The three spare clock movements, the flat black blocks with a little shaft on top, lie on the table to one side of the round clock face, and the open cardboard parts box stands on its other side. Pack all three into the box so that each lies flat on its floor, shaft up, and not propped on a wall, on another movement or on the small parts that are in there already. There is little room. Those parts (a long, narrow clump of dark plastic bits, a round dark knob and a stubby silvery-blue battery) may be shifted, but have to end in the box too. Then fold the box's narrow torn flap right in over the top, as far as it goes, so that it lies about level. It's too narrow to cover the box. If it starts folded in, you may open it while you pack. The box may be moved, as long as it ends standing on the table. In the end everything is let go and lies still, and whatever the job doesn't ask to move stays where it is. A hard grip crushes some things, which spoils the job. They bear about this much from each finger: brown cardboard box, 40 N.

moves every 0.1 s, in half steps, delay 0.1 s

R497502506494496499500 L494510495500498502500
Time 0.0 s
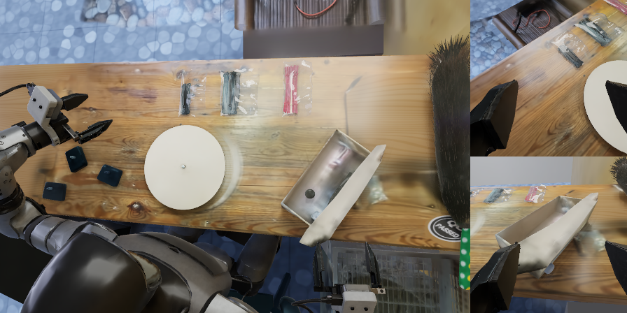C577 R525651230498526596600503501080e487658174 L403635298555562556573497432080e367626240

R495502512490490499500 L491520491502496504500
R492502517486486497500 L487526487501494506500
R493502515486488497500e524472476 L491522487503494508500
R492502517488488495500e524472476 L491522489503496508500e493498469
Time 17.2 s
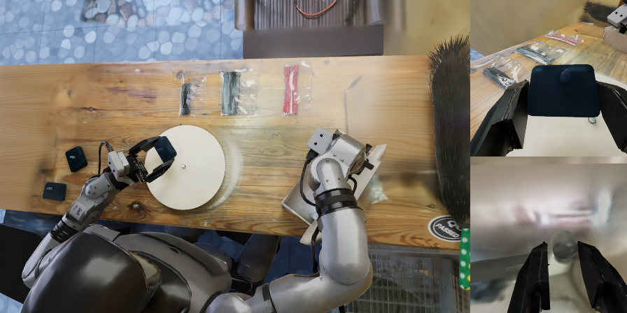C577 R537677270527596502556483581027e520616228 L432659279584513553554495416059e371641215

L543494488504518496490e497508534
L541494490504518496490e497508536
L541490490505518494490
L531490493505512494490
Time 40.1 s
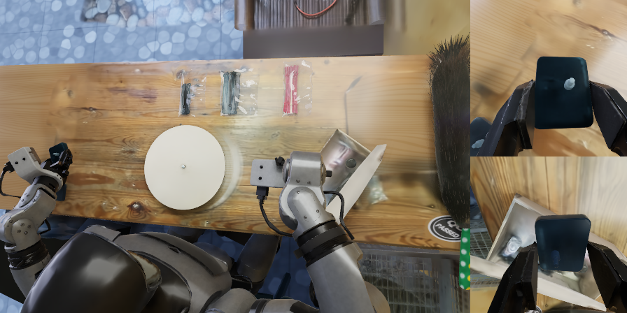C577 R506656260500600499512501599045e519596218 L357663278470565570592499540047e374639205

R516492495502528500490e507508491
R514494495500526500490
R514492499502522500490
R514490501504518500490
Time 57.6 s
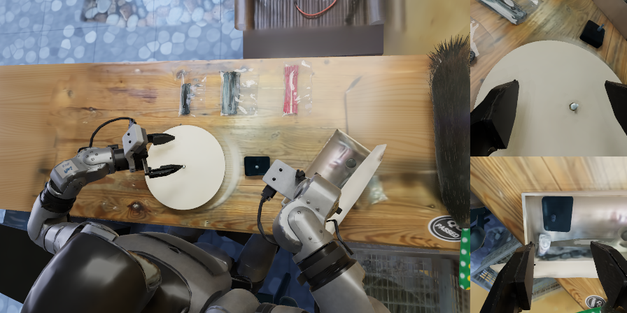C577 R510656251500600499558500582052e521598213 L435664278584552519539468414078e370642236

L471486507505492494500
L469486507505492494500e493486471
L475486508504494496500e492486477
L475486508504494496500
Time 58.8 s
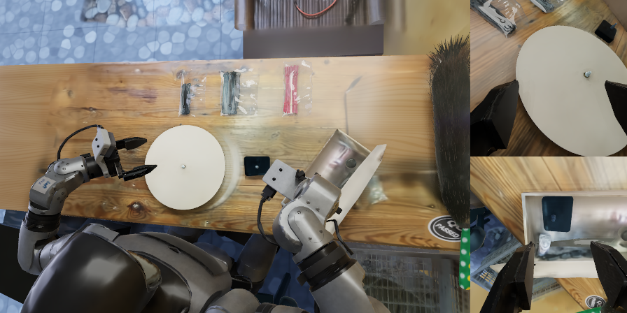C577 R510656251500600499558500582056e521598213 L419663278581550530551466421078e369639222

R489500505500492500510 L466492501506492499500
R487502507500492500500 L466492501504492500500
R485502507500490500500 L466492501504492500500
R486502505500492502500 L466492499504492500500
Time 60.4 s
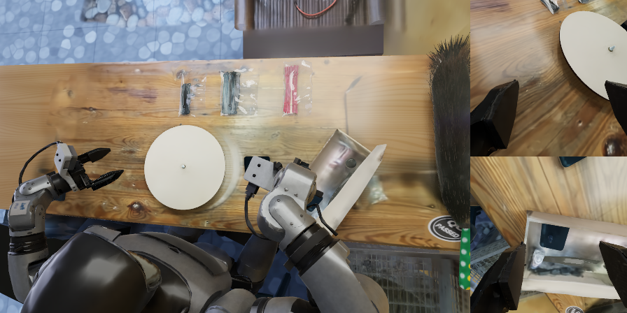C577 R502656256500600500542500591069e519597219 L396663274572552546567467433078e371636208

R489502505500494500500 L470494493506494505500
R487502507500492500500 L465494491503492506500
R485504507500490500500 L465494493503492506500
R487504507500492500500 L465494493503492506500
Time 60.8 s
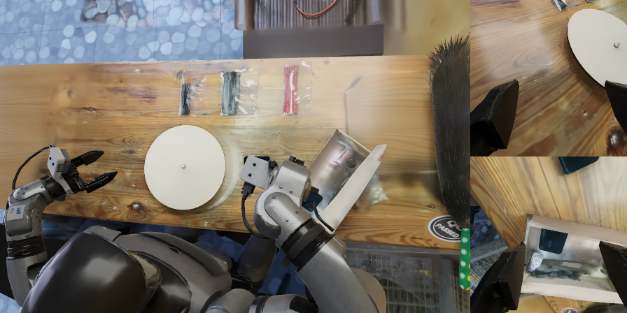C577 R501656257500600500538500592069e518597221 L391663273569553549570468436078e372635206

R487502507500490502500 L463494491505492507500
R487502507498492502500 L463494491505492507500
R487502509500492500500e499510514 L463494491503492506500
R491502505e501510510 L472494493504496504500
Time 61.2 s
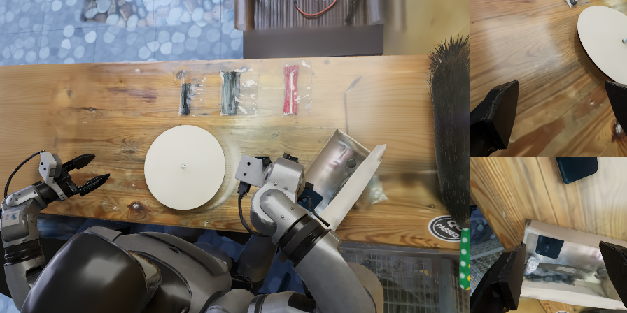C577 R498657258500600500533500595069e518597222 L386664271565554553574470440078e373634204

R493500505500494500500 L473494491504496504500
R489500505500492500500 L469494489503494506500
R488502505498492500500 L465494489503492508500
R487502507500492500500 L463494489503492508500
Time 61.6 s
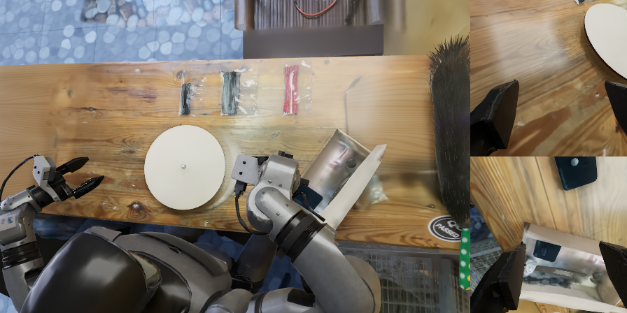C577 R497657259500600500529500596069e517598224 L381664270562555555576471442078e374634203

R487502507500492500500 L463494487505492509500
R487502509500490500500 L461494486505492509500
R487502509500490500500 L461494486503492508500
R487502509500492500500 L461494486503492508500
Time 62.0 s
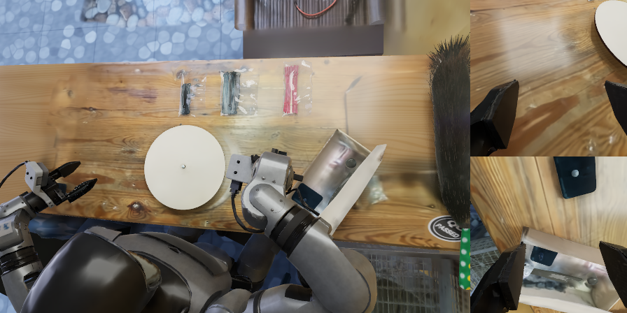C577 R494657261500600500524500597069e516598226 L376664268558556559580474446078e375634201

R491500505 L471494489503494508500
R491500505500494500500 L473492487503494508500
R491500507500492502500 L469492485503494508500
R487502509500490500500 L463492483503492510500
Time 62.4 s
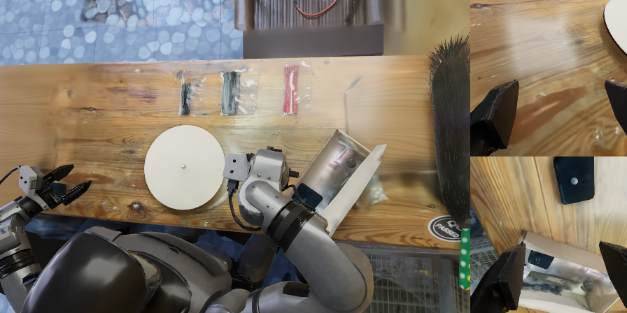C577 R493658262500600500520500598069e515599228 L371665266554557562583476450078e375634201

R487502509500492500500 L461492484503492510500
R487502507500492500500 L461492484501492510500
R489502509500492500500 L461492482503492510500e501480490
R487502509500492500500 L461492482503492512500e503478490
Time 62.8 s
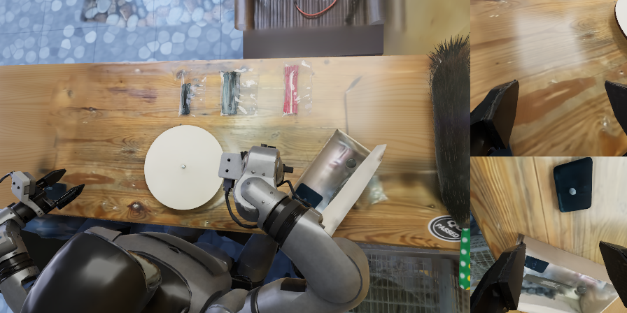C577 R490658263500600500515500599069e514599230 L366665263549559564586478454078e376633200

R487502509500492500500 L463492483503492510500
R493502505 L475492490503494506500
R491502505500494500500 L475492488501494508500
R491506505500494500500 L471492483501492510500
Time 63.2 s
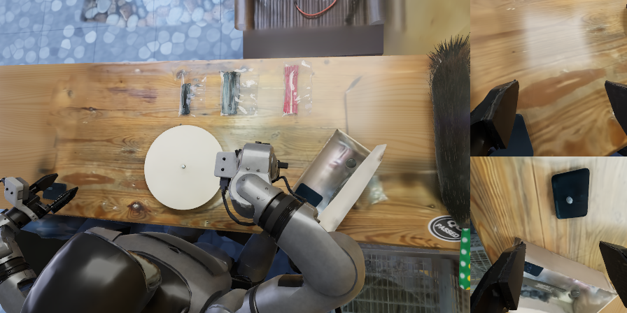C577 R488658264500600500511500599069e513599232 L361665261544560567589481458078e376631199

R489508507500494500500 L464492479501490512500
R489508507500494500500 L462490478503490512500
R487506507500494500500 L462490480503492512500
R489506509500494500500 L462490480503492512500
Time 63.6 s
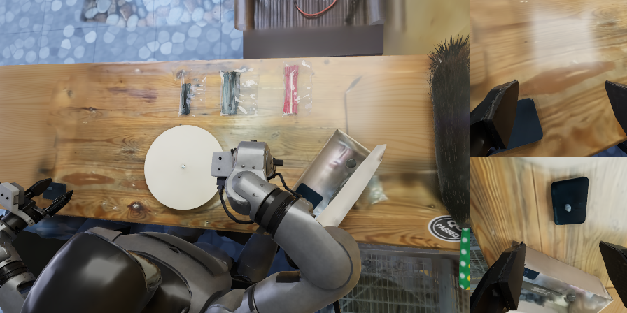C577 R486659265500600500507500600069e512600233 L357665259538561569592484463078e376631198

R489508507500494500500 L464490481503492512500
R491510507500494500500 L466490481503492512500e501480494
R491510505 L469490483503492510500e501480494
R493510505500496500500 L473490483501492508500
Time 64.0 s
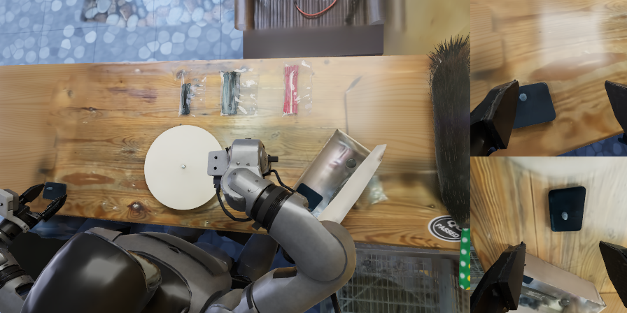C577 R484660267500600500503500600069e511600235 L352666256532563571594488468078e377631197

R494510503 L475490488503494508500
R496508504 L475488486501494510500
R496508504498498500500 L477490486501494510500
R496508504 L479490486501496510500
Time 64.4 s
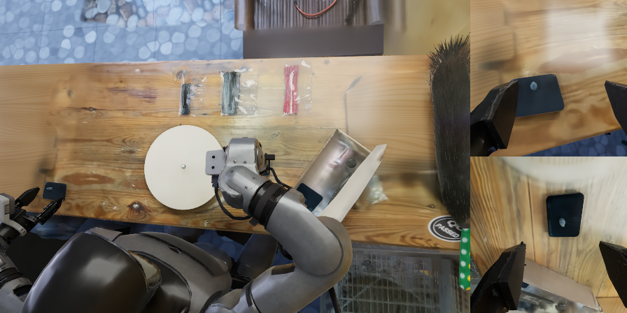C577 R483662268500600500501500600069e510601237 L349666254528563572595490472078e377630197

R496508502498498500500 L477488486501496510500
R496506502 L479488488501496510500
R500504500 L485486491501498508500
R500506500 L485486491501498508500
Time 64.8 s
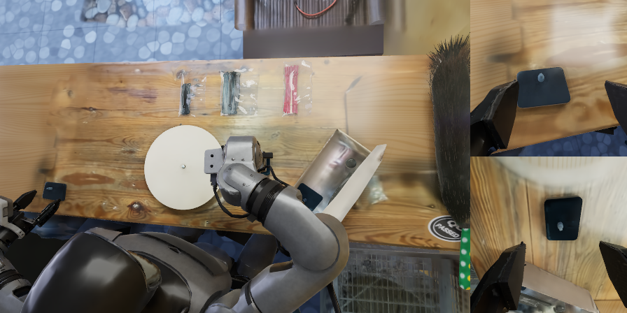C577 R482663268500600500500500600069e509602238 L346666252525564573596492474078e377630197

R500508500 L485488491501496508500
R498510502 L483488490501496508500
R498510502 L483488490501498508500
R498510502 L481488490503498510500
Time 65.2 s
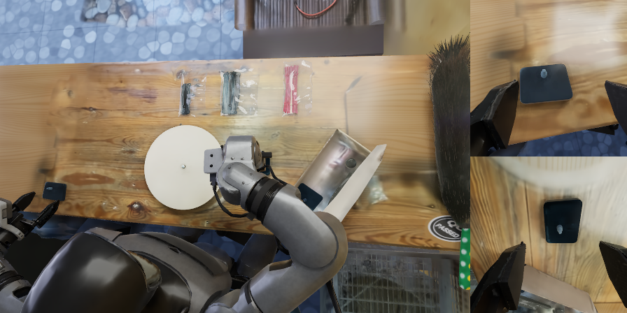C577 R481664269499600500500500600069e509602238 L345667251523564573597492476078e377630197

R500508500 L483488490503498510500
R500508500 L483488490503496510500e500482496
R500508500 L483488488501496508500e500482496
R498510502 L485488489501496506500
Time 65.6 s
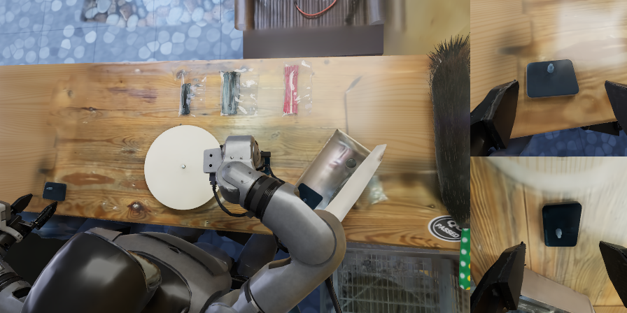C577 R481665269499600500500500600069e509603239 L343667250520564574597495478078e377630197

R500510502 L485488493501498508500
R500506500 L488488495501498508500
R502504500 L490488495501500506500
L492488495
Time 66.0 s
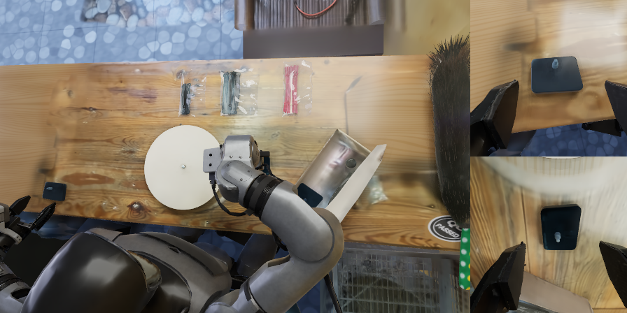C577 R480666269499600500500500600069e508604240 L342667250518564574598496480078e377629196

L492488495
L494488495
L496490496
L496492498
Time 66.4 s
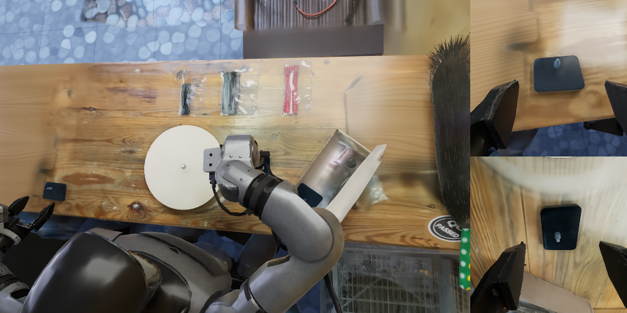C577 R480666269499600500500500600069e508604240 L341666249517565574598498479078e377629196

L498494500
hold
hold
hold
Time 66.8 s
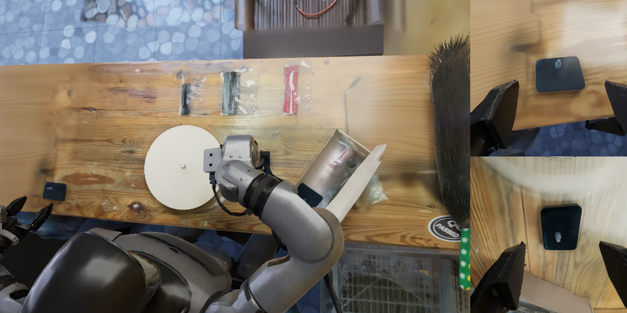C577 R480666269500600499500501600069e508604240 L341666249517564575598499479078e377629196

hold
R502508500 L501510506500496500500
R504518500 L503518514
R504524500 L506526521500492500500
R504522502 L506528519498494500500
R502522504 L508530519498494500500
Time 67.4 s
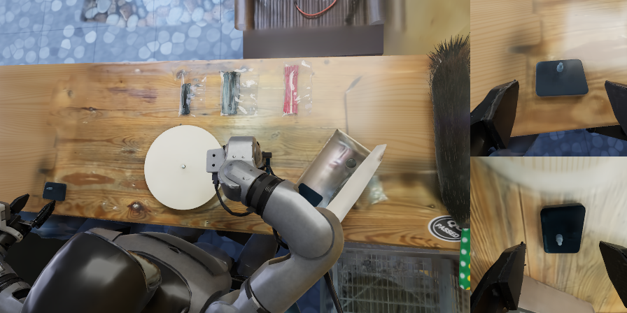C577 R481669269500600499501501600069e508606240 L341668251514564576598499482078e377630196

R502522504 L506532519
R502524502 L508534521498496498500
R502520502 L505530516
R502520502 L507528515498498500500
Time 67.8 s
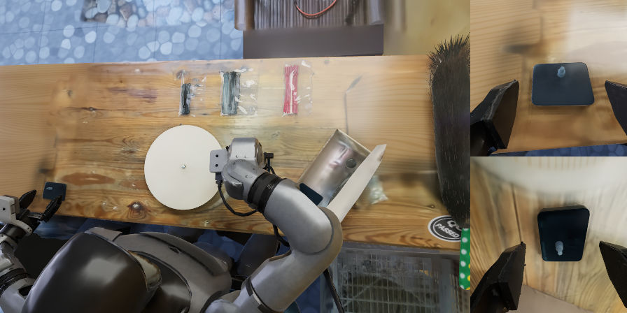C577 R482674269500600499501501600069e509609241 L342672254512564576599499485078e378632197

R502520502 L505528514
R500516502 L505522512
R498508502 L503518508
R498504502502498500461 L502512504498500500465
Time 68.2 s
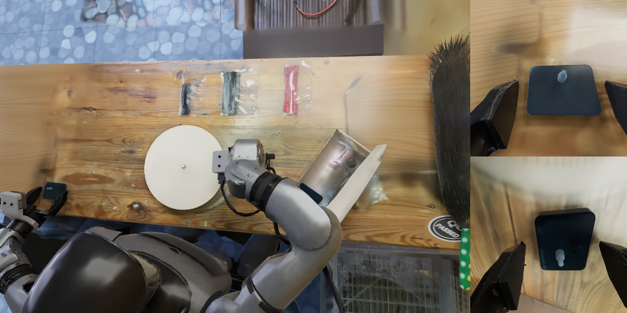C577 R482677269500600499501501600069e509611241 L343675256511564576599499486078e377634198

R498502500502498500461 L502508504498500500465
R498500500500498500475 L504506504500500500479
R498500498500498500484 L504506504500500500483
R498500498500498500484 L504506502500500500483
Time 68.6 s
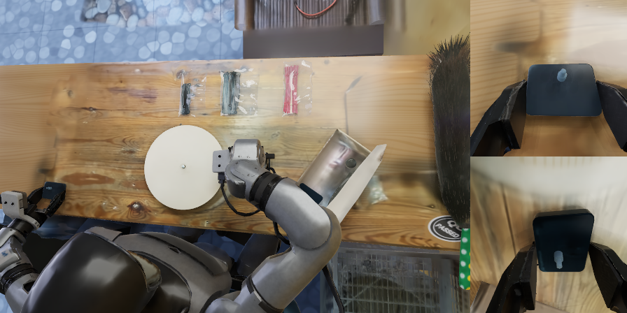C577 R482677270500600500501500600047e509611241 L343676257511564576599499487062e377634198

R498500498500498502484 L504506502498500500483
R500490500 L504496502
R500480500 L502486500
R500470500 L502480498
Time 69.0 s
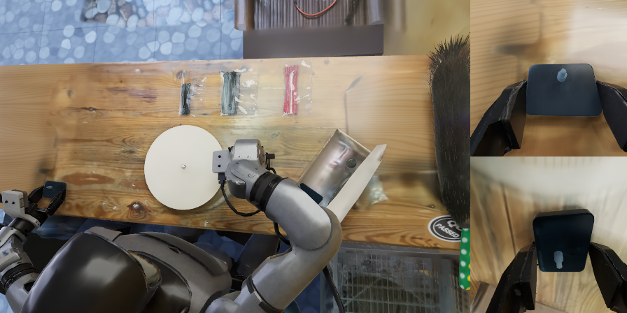C577 R482677270500600500500500600047e509611241 L343676257510565576599499487062e377634198

R498464500 L500474500
R496462500 L498470504
R498462500 L498470502
R498462500 L498470502
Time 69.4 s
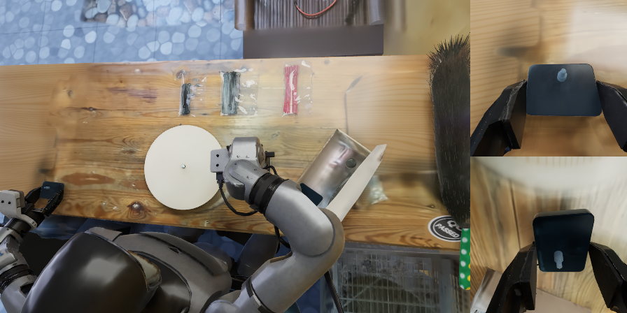C577 R482672270500600500499500600047e509607240 L343673257510565575599499487062e377632197

R498472500 L500476502
R502474500500504500490 L498478502
R508470499500508500490 L498476502
R512464499500508500490 L498472502
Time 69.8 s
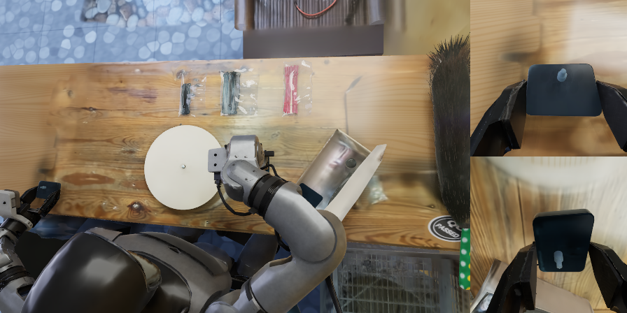C577 R483667270500600500500500600047e509605239 L343670257511565575599499487062e377630197

R512466497500508502490 L498470502
R512466497500508502490e511490485 L498472502
R508472497500506502490 L498476502
R514478499502508500490 L498480502
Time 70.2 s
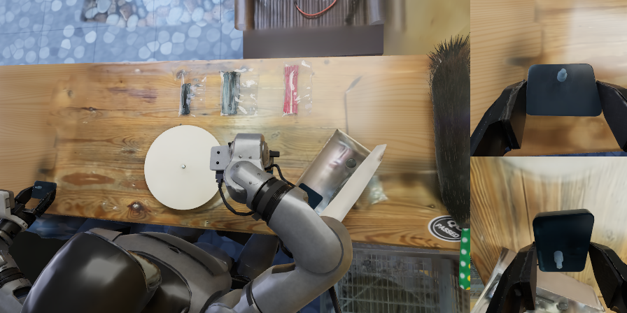C577 R485662269500600499505501600047e511602236 L343667257510565575599499487062e377628196

R524486496502514500490 L498482502
R530484497502516500490 L498482500
R531484495502516500490 L498482500
R529486495502516500490 L498482502
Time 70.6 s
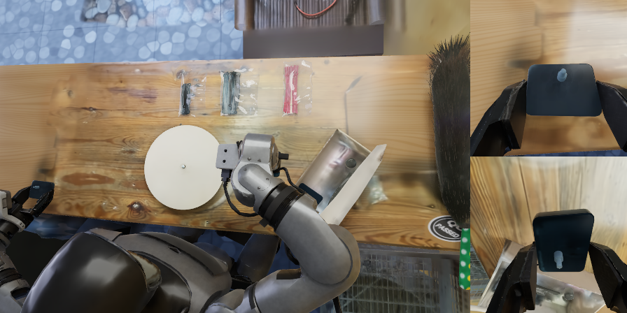C577 R489660268500600500512500599047e513601233 L343665257511565575599499487062e377627196

R529488495500516500490 L498482502
R529490493500516500490 L498486500
R531490493500516500490 L498488500
R533490495502518500490 L498490500
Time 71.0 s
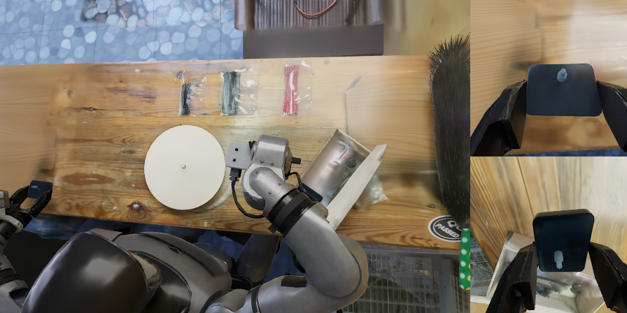C577 R495658267500600500521500598047e515601230 L343664257511565575599499487062e377627196

R533490493500516500490 L498490500
R535490495500518500490 L498490500
R532490497500516500490 L496490500
R530490497502516500490 L498494500
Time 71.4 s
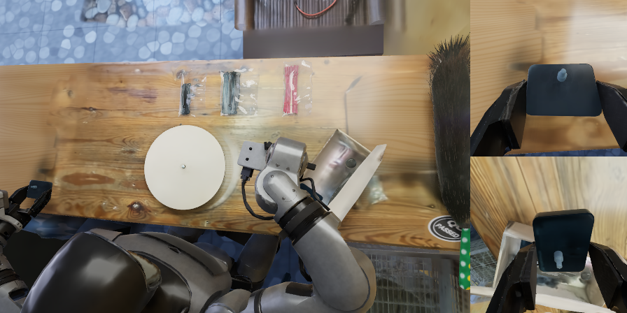C577 R500657265500600499531501595047e517600227 L343663257511565575599499487062e377626196

R532490497502516500490
R532490497502516500490
R532492497502516500490
R530492497502514500490
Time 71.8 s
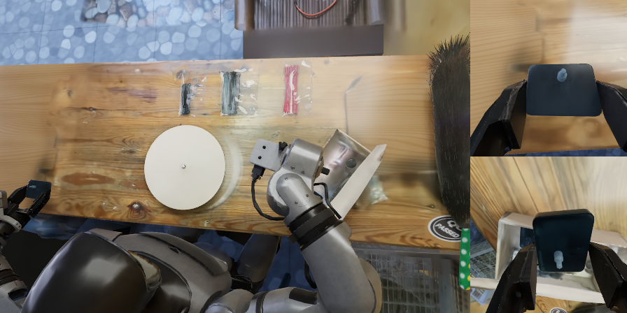C577 R506656264500600499539501592046e518600224 L343663257510565576599499487062e377626196

R528492497502514500490
R524494498500512500490
R522494498500512500490
R520494500502510500490
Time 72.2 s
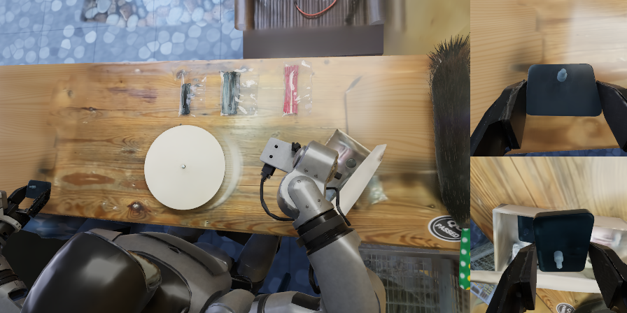C577 R510655263500600499545501589046e519600221 L343663257510565576599499487062e377626196

R520494498502510500490
R518494500502508500490
R516496497500508500490
R516496499500508500490
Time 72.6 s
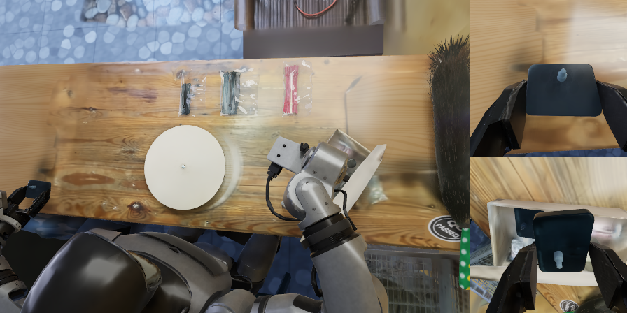C577 R513655262500600500549500587046e520600220 L343663257510565576599499487062e377626196

R514496499500508500490
R514496499502508500490
R514496499502508500490
R514496499502508500490
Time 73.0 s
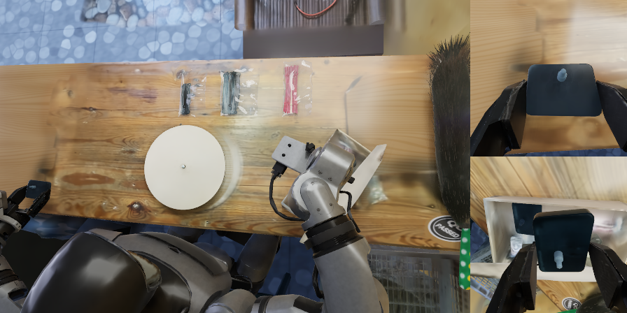C577 R515655262500600500552500585046e520600220 L343663257510565576599499487062e377626196

R514496499500508500490
R514496497500508500490
R514496497500506500490
R514496499502506500490
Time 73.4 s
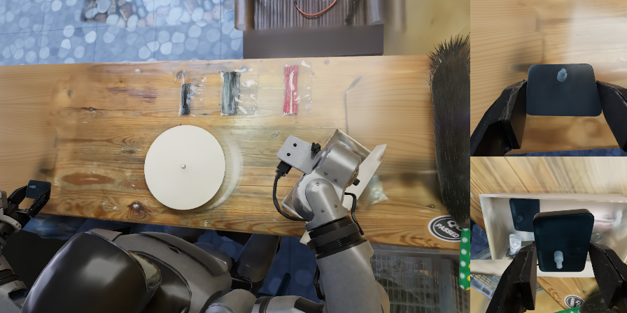C577 R517654262500600499555500583046e520600219 L343663257510565576599499487062e377626196

R514496499502508500490
R514496499500508500490e496490498
R510498499e496490500
R504498500
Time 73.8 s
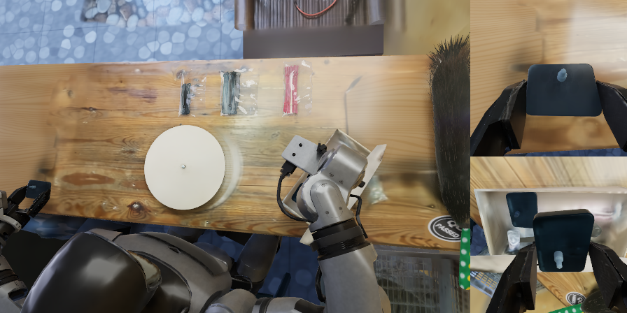C577 R519654261501600499558500582046e520599218 L343663257510565576599499487062e377626196

hold
R500498504
R500496504
R500496502
